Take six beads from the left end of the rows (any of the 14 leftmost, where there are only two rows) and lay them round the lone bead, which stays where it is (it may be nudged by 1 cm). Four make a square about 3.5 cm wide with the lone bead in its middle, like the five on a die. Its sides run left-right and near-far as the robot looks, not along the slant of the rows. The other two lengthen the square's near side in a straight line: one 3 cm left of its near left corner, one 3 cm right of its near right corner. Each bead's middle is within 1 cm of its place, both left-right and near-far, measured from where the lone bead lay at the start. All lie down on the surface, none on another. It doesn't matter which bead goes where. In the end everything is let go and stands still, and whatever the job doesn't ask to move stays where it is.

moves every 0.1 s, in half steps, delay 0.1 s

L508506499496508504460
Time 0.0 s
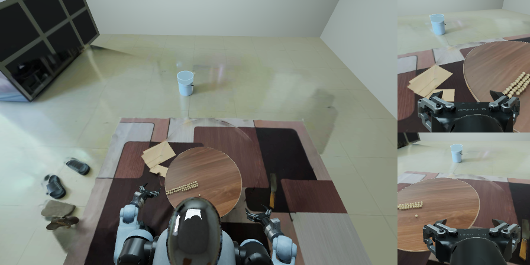C552 R580780331482559578598503520104e561739187 L417812375525556579595504468104e411763227

L514512497493518509460
L520518498491526511460
L524524496489530513460
L526526496487532515460
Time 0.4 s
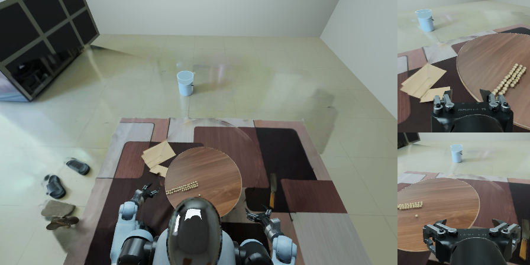C552 R580780331482559578598503520104e561739187 L420815374532561572589507455058e404761230

L526526496487532515469
L526526496487532515484
L526526496487532515495
L526524496487532515500
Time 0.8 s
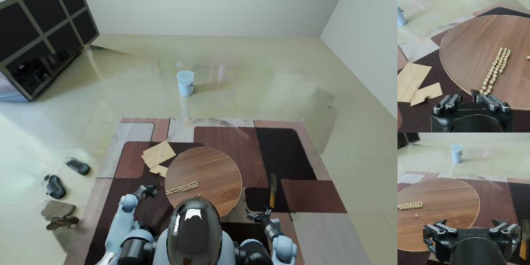C552 R580780331482559578598503520104e561739187 L426820373540571558575511435022e391757240

L524524496487532515500
L524524496487532515500
L524524498487532515500
L526524498487532515500
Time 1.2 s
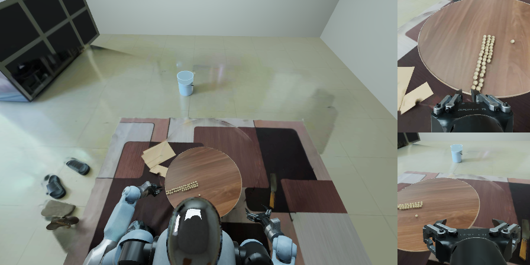C552 R580780331482559578598503520104e561739187 L431824372543580541556511418021e382753253

L524524498487532515500
L524524498487532513500
L522522500489532513500
L512514501493520509500
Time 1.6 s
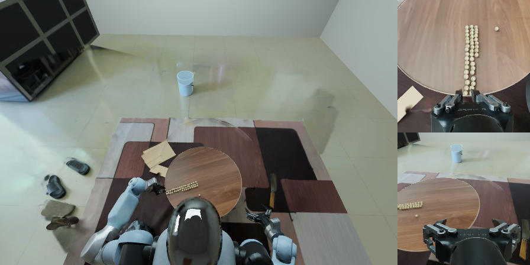C552 R580780331482559578598503520104e561739187 L436829371542588523535507406021e379751268

L512512501495516508500
L512514497493518509500
L516512499492518507500
L508510501494512506500
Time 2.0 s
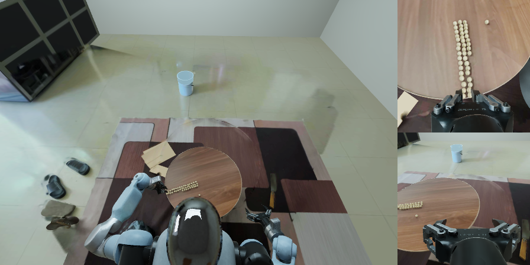C552 R580780331482559578598503520104e561739187 L439832371539591513521504402021e380751277

L510510499496512506500
L512510497494514506500
L512510497494514506500
L510508501496512504500
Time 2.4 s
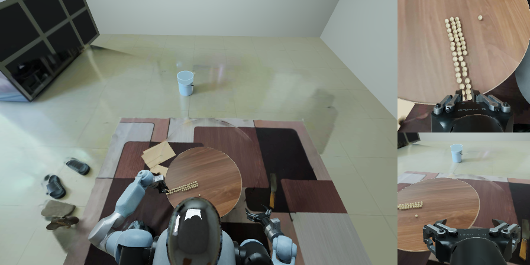C552 R580780331482559578598503520104e561739187 L440834370536593506512502401021e382750283

L506506500498506502500
Le495490510
Le492490507
L496502500
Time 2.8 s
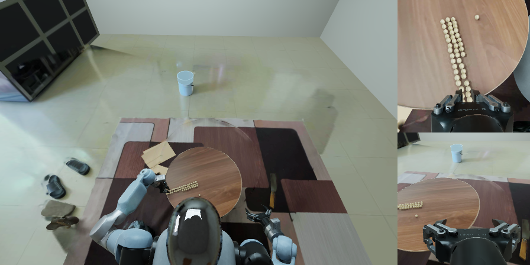C552 R580780331482559578598503520104e561739187 L442835370535594503508500400021e382750286

hold
hold
L510500499
L522502496
L532506496
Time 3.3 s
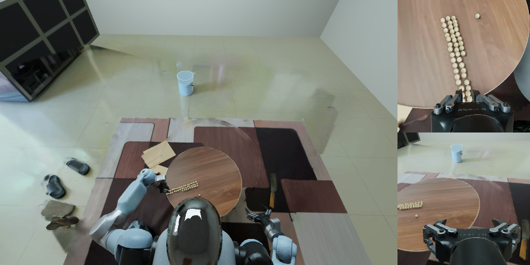C552 R580780331482559578598503520104e561739187 L442835370534594503509500400021e382750286

L530512496
L518516497
L506520498e501498508
L498520498e497494508
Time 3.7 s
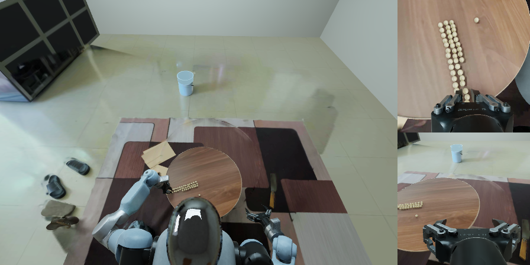C552 R580780331482559578598503520104e561739187 L447837370535594504508501400021e384751286

L496516498
L498508500500502500479
L502504500498502500478
L502500500500500500487
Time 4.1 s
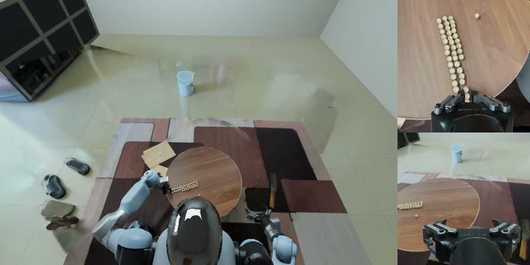C552 R580780331482559578598503520104e561739187 L446840369534594503508500400012e384751287

L502500500500500500491
L500500498500500500491
L500500500500500500491
L500474500
L500448500
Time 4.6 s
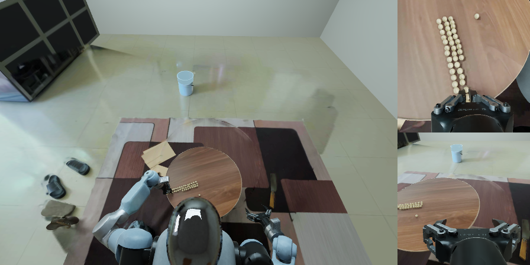C552 R580780331482559578598503520104e561739187 L447839369534594503508500400010e384751287

L502456504
L502482506
hold
hold
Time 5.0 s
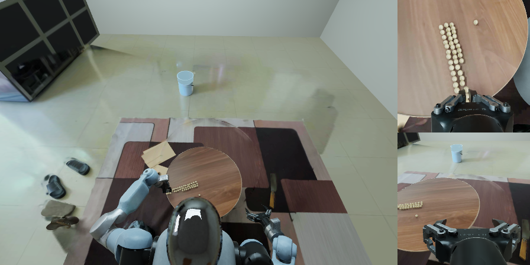C552 R580780331482559578598503520104e561739187 L447833370534594503508501400010e382749288

hold
L526500494
L550498492
L571498489500504498491
L575496490500506500491
L575496490500506500491
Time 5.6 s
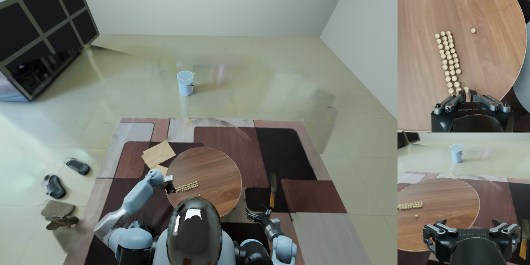C552 R580780331482559578598503520104e561739187 L456834368534594502507500400010e385752289

L577496490502508498491
L573498488500508500491
L575498488500506500491
L552496494
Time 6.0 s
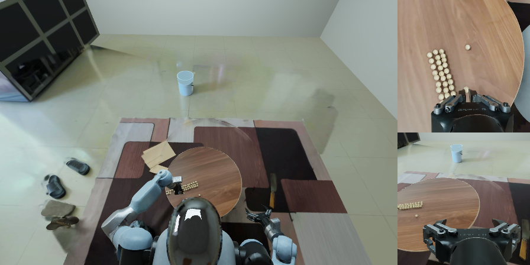C552 R580780331482559578598503520104e561739187 L471833366534594501503500400010e392755293

L550498492502504500491
L560498493502504502491
L579496488500508498491
L550496494
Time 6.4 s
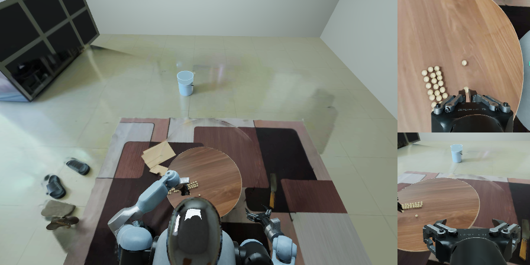C552 R580780331482559578598503520104e561739187 L483833364535594500500500400010e398758296

L544500495
L558502492500504502491
L577500486500508500491
L546500493
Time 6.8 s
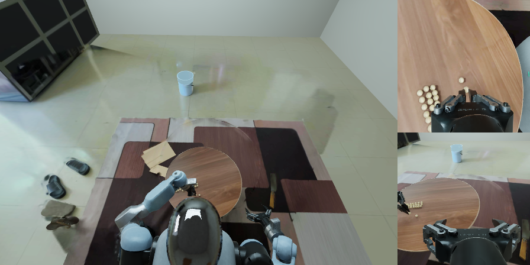C552 R580780331482559578598503520104e561739187 L495833362535594499497500400010e404760300

L540504495
L546508495500502502491
L555504488
L532504494
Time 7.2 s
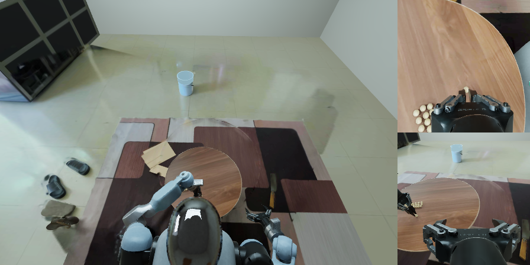C552 R580780331482559578598503520104e561739187 L504833361534594498494500400010e412763301

L520510498
L518516499
L518518499
L516516497
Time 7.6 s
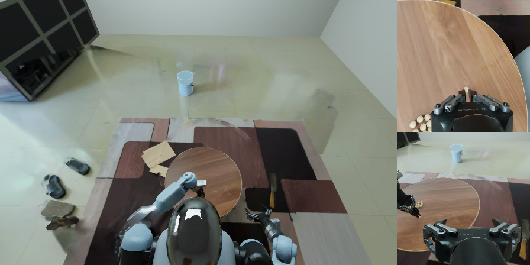C552 R580780331482559578598503520104e561739187 L509835360534594498495500400010e418765300

L512512497
L506512498
L502516498
L500518498
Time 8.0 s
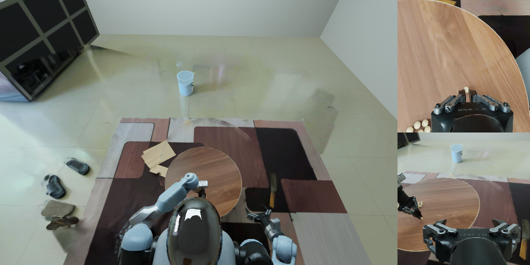C552 R580780331482559578598503520104e561739187 L511837360534594498495500400010e420766300

L500514498
L500508500500502500514
L502504500500502500512
L502502500500500500509
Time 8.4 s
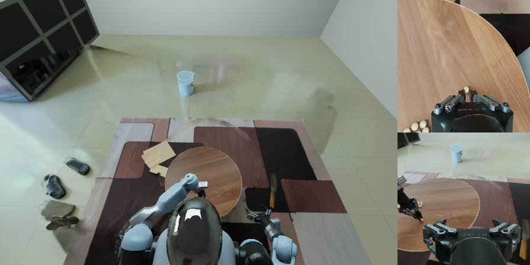C552 R580780331482559578598503520104e561739187 L511840360534594498494500400015e420766300

hold
hold
hold
L498480502
L494460502
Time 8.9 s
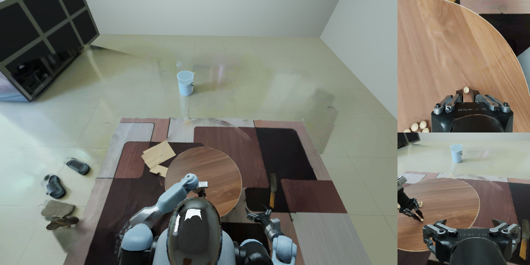C552 R580780331482559578598503520104e561739187 L511839359534594497494499400020e419766300

L467460513502498498500
L441474518502494498500
L431486517500492500500
L437492515500492500500
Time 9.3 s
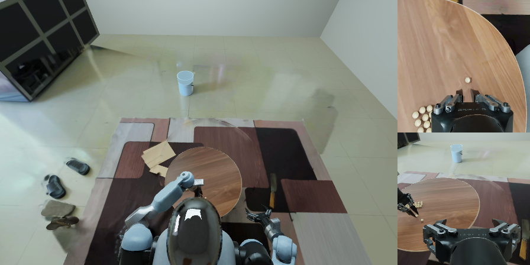C552 R580780331482559578598503520104e561739187 L503834362535594499497500400020e414764299

L433496517502492500500
L425502518502492500500
L457500511
L455500513500494500500
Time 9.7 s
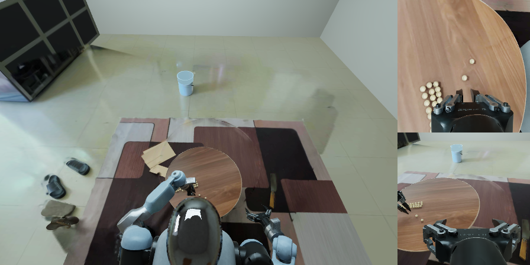C552 R580780331482559578598503520104e561739187 L490833365535594501502500400020e406763295

L443500514500492500500
L421502522500490502500
L455500511
L455500513500494500500
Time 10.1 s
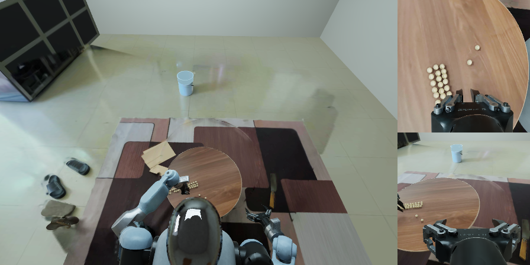C552 R580780331482559578598503520104e561739187 L479833367534594502507500400020e401761293

L443502514500492498500
L421504522502490500500
L451504512500494502500
L453502510500494502500
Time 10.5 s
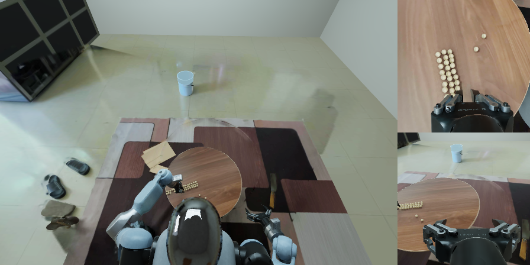C552 R580780331482559578598503520104e561739187 L468834370535594504511500401020e396759290

L443500514500492500500
L429502519500490500500
L455502511500494500500
L465502509
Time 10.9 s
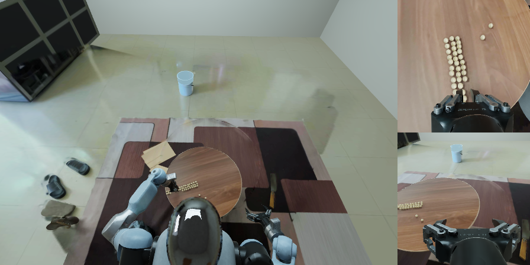C552 R580780331482559578598503520104e561739187 L458834372534594505516500401020e392757288

L469502508
L463502511500496502500
L471500508
L476500506
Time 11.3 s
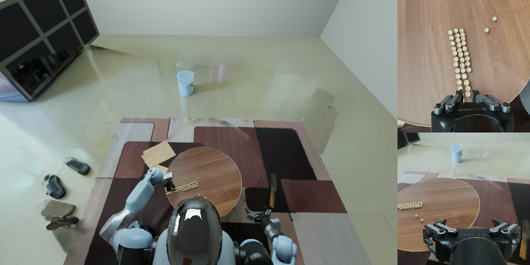C552 R580780331482559578598503520104e561739187 L452835374534594506517500402020e390756288

L484500503
L486500503
L486500503e484488501
L482500503e482486501
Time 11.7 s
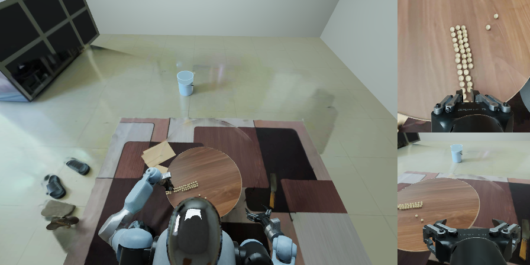C552 R580780331482559578598503520104e561739187 L449835374534594506518500402020e389755288

L480500506
L486500505
L492500503
L496500502
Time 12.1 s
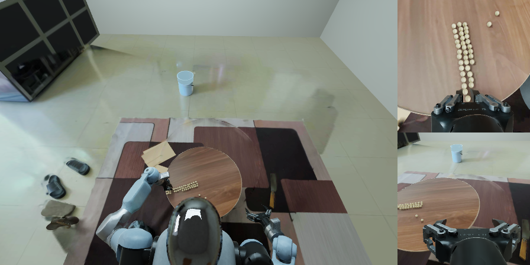C552 R580780331482559578598503520104e561739187 L447835375534594506518500402020e387754288

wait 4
L498512502
L496526502
L498528498
L500524494
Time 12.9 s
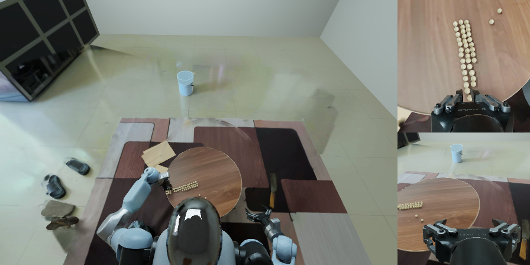C552 R580780331482559578598503520104e561739187 L446837376534594506518500402020e388754288

L502514496500500500480
L502506498500500500480
L500504498500500500488
L500502498500500500491
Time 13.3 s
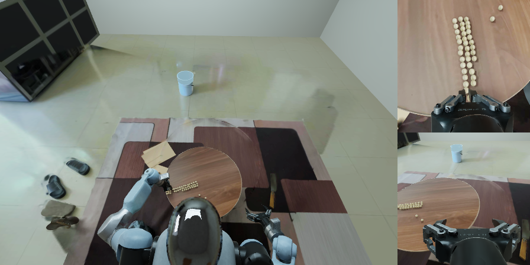C552 R580780331482559578598503520104e561739187 L446840376534594507518500402010e388755288

L500502498500500500491
L500502498500500500491
L500476498
L500450498
L502458504
L502480506
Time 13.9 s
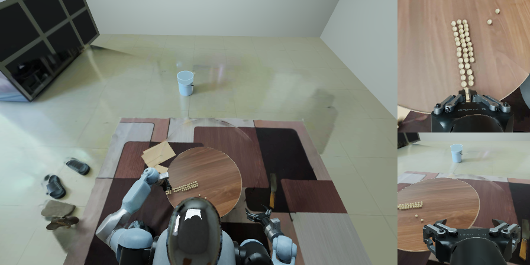C552 R580780331482559578598503520104e561739187 L446834375534594507518501402010e387754288

L502496500
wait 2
L522498494
L543496489
L567498483500506498491
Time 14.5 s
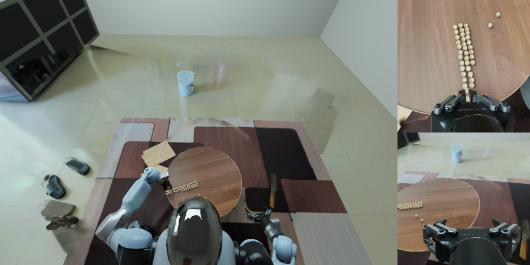C552 R580780331482559578598503520104e561739187 L448833375534594507519500402010e387754288

L573498480500510500491
L567498483500510500491
L569496483502510498491
L569496483500510500491
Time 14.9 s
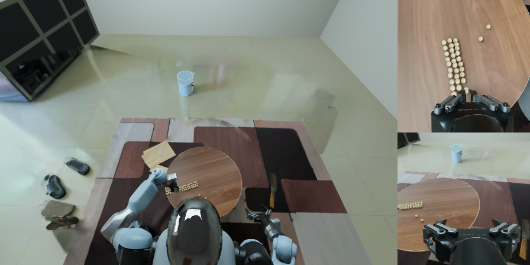C552 R580780331482559578598503520104e561739187 L463833371534594504513500401010e392757290

L571496483500512500491
L573496484502512500491
L571498483500510500491
L573496480500512500491
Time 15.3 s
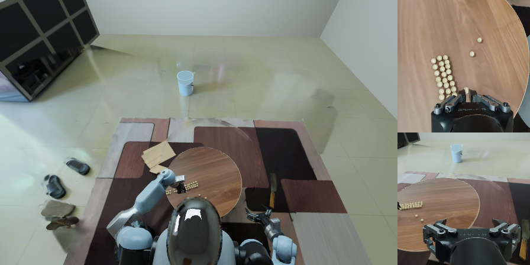C552 R580780331482559578598503520104e561739187 L476833368534594502506500400010e397759293

L571496483500512500491
L573498480500510500491
L567500483500510500491
L559504483500508500491
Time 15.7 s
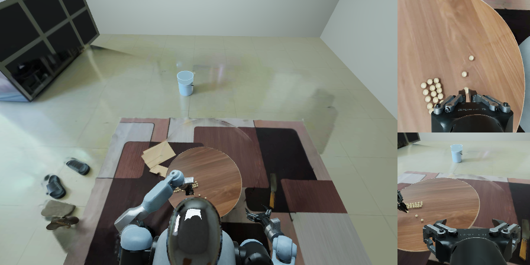C552 R580780331482559578598503520104e561739187 L490833364535594500499500400010e404761297

L549506488500506500491
L543508489
L526506496500502500491
L518510497
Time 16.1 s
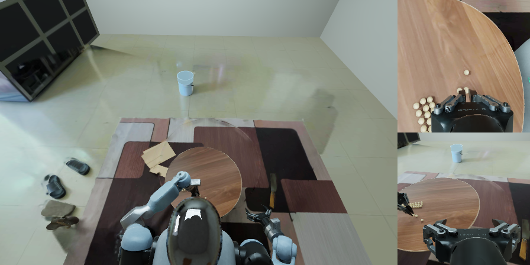C552 R580780331482559578598503520104e561739187 L500834361535594498495500400010e410763299

L514516499
L516516497
L512516497
L508512497
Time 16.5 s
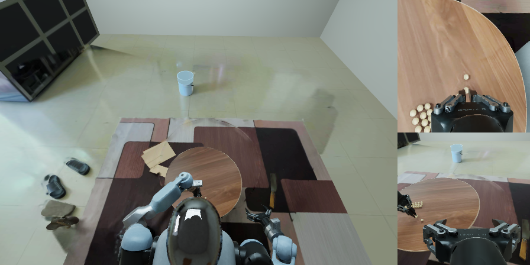C552 R580780331482559578598503520104e561739187 L503836360535594498495500400010e412764299

L504514498
L500516500e513510489
L500518500e515512487
L502510498
